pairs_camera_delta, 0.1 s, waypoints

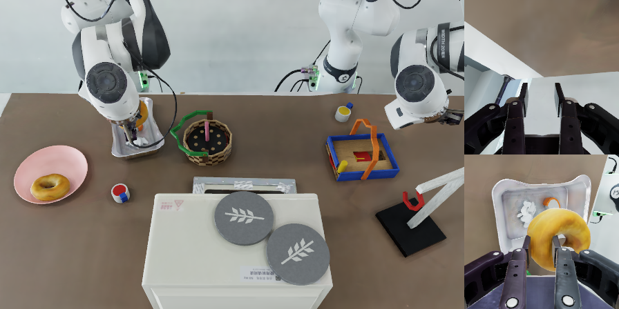R -274 -89 971, -15 12 98, -21 -97 9, 27. L 552 -100 977, 57 11 81, -74 -36 57, 34. Camera 887, 3 -59 -80

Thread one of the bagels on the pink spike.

R: position x=+50 y=-7 z=-3 rotation rx=+0.5 ry=-13.5 rz=-15.3 grip=-27 | L: position x=+0 y=+0 z=+0 rotation rx=-0.2 ry=+0.0 rz=+0.2 grip=-1
